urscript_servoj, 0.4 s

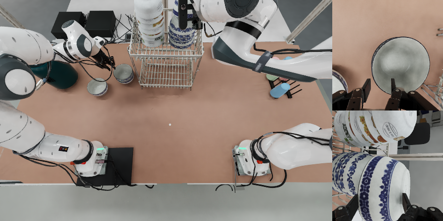R joints 31 -7 13 -105 -47 139 -27, 546 -92 577, 83 13 -54, 53 8 84, 76. L joints -9 13 2 -121 -17 137 -4, 577 428 162, 3 -21 -98, 16 -96 21, 39. Camera -55 18 936, 36 1 -93, -1 -100 -2
servoj([0.5431, -0.1168, 0.2351, -1.8385, -0.8234, 2.4263, -0.4691]) # right
rq_move(39) # right
servoj([-0.1533, 0.2324, 0.0300, -2.1189, -0.2990, 2.3935, -0.0704]) # left
rq_move(143) # left

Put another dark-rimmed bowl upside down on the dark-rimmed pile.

servoj([0.5115, -0.0663, 0.2337, -1.8818, -1.0491, 2.5744, -0.2836]) # right
rq_move(152) # right
servoj([-0.1674, 0.2821, 0.0454, -2.0941, -0.2515, 2.4217, -0.1215]) # left
rq_move(141) # left
